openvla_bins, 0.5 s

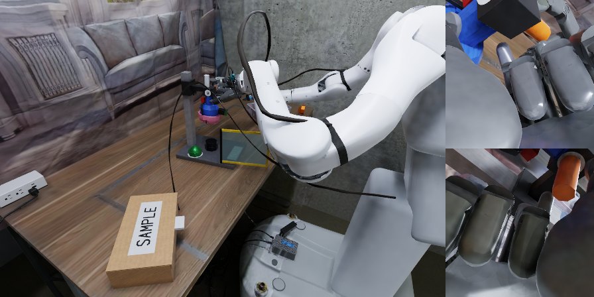R -35 -245 938, -33 48 -81, 94 17 -29, 38, tips -44 -137 236, -43 -187 237, -13 -140 136, 7 -140 130, 21 -146 122. L -33 -197 905, -92 1 39, 34 -48 81, 42, tips -63 145 220, -63 196 221, -25 149 130, -6 151 126, 10 156 118. Camera 546, 0 -86 -51

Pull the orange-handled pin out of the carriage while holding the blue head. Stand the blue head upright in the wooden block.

128 128 128 128 128 128 109 128 128 128 128 128 128 128 128 128 128 128 128 128 128 128 117 128 133 128 128 128 120 128 128 128 128 128 128 128 128 128 128 128 128 128 128 128
